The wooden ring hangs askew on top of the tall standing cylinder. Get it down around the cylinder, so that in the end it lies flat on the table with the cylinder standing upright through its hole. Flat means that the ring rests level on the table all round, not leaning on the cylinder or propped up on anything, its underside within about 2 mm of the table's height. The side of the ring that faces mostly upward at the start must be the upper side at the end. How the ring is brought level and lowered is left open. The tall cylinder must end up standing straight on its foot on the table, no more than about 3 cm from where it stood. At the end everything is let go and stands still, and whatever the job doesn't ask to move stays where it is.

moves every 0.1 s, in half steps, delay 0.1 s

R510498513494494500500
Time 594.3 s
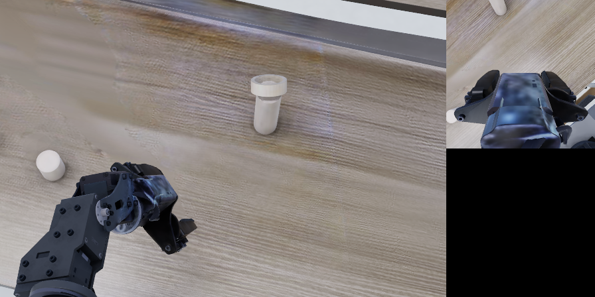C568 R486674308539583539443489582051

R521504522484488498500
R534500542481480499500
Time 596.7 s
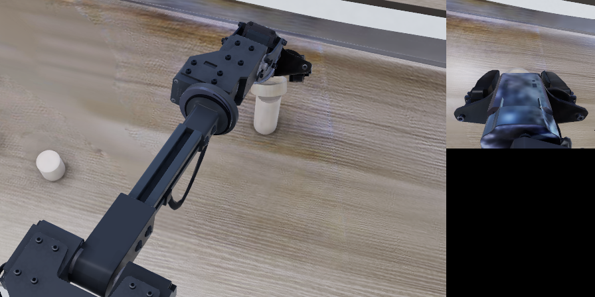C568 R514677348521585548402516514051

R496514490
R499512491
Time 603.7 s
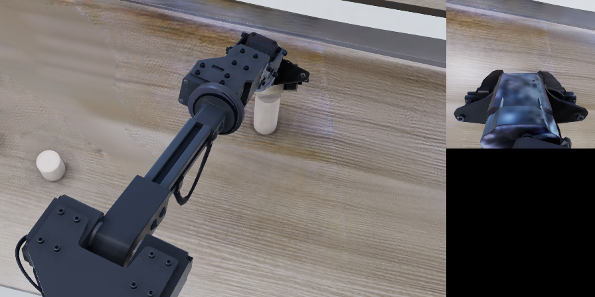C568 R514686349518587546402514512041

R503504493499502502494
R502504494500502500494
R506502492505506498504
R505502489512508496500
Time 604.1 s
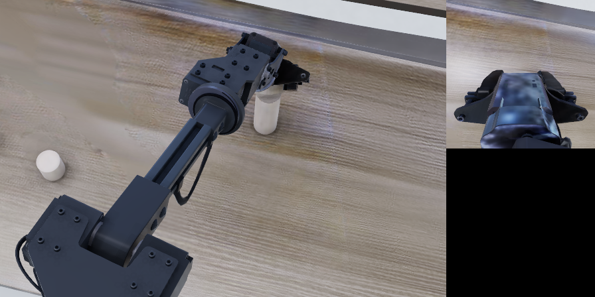C568 R514686349519586547402514513041

R505500487519512495500
R508496486524514495500
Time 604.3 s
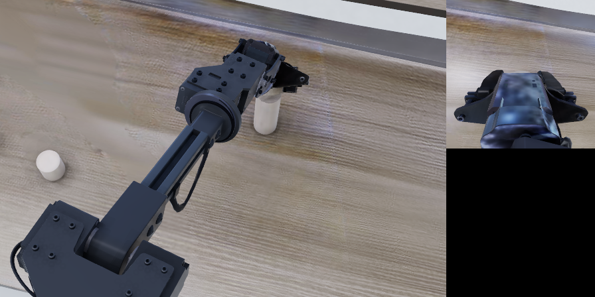C568 R514686349521584550402515515041

R509496484522512494500
R509496484519512495500
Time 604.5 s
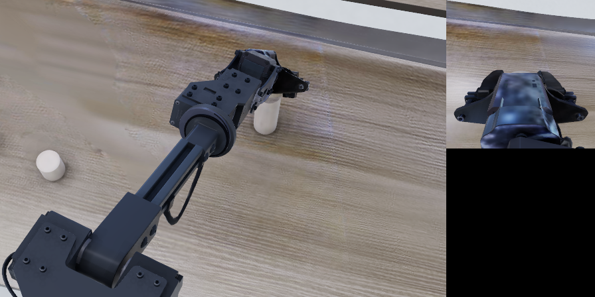C568 R515685349526577558404516522041

R505502489509506499500
R499508491
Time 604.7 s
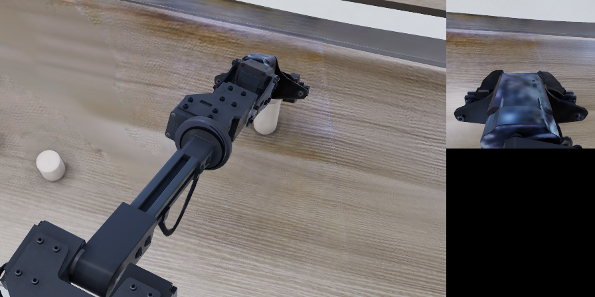C568 R515685349528573562405515526041

R500506494
R502506494
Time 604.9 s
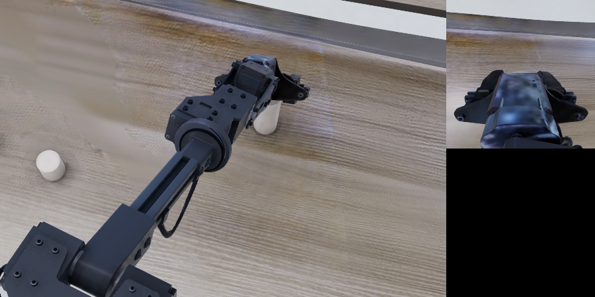C568 R515685348528573562405515526041

R502506494
R503506493
R500506494
R500506494
R500506494
R503506493
R503508493
R500506494
R500506494
R503506493
R503506493
R500506494
R500506494
R503506493
R503506493
R500506494
R500508494
R503506493
R503506493
R500506494
R500506494
R503506493
R503506493
R501506492505504498500
R502506490514508497500
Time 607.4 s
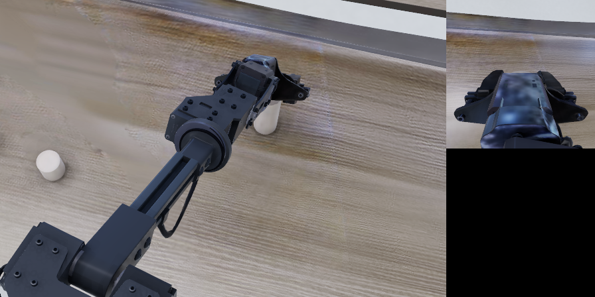C568 R515685348529572563405515527041

R499506487520508498500
R499504487523510497500
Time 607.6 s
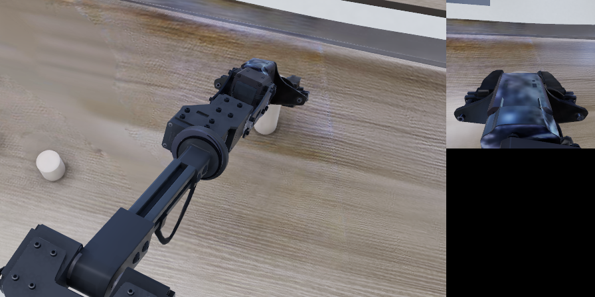C568 R515685348531567567406514530041

R501504487522510498500
R501504487520510498500
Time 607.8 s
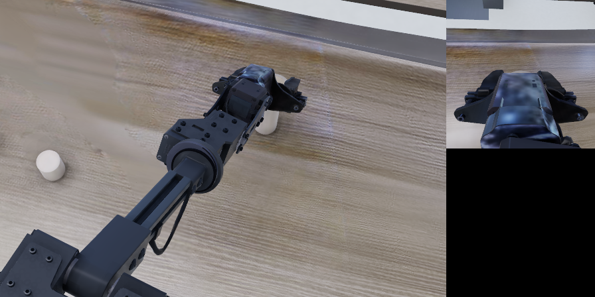C568 R515685348534560572407512534041

R501504487518508499500
R500504485515506500500
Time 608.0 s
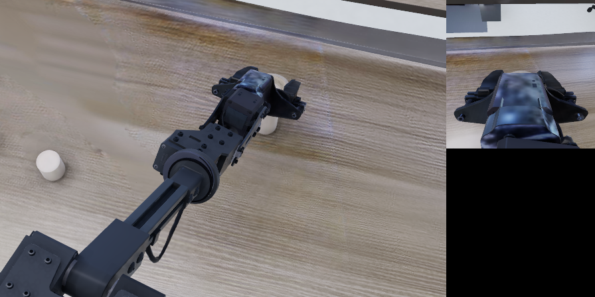C568 R515685348537554576408510538041

R500510489509504499500
R501518492504504502500
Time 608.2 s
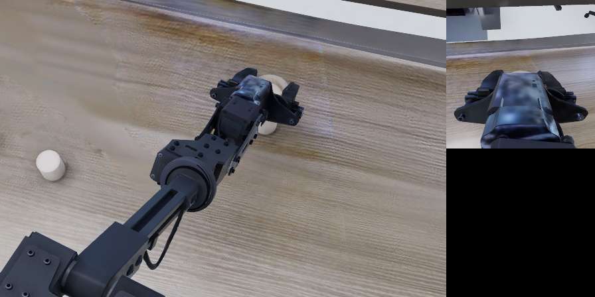C568 R515684348538549578408508539041

R503522493
R503524493501502503500
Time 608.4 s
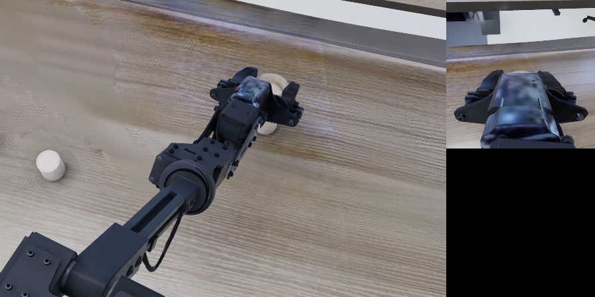C568 R515684348539546580409508540041

R501526492
R499526491506504502500
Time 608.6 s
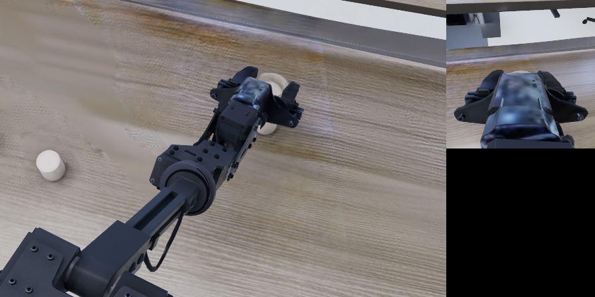C568 R515685348539545580409506541041

R500524494515506500500
R499524493508504501500
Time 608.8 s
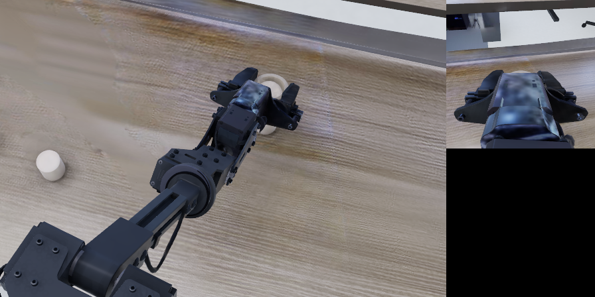C568 R515685348540540582409505542041

R497526492505504504500
R500520496514504504500
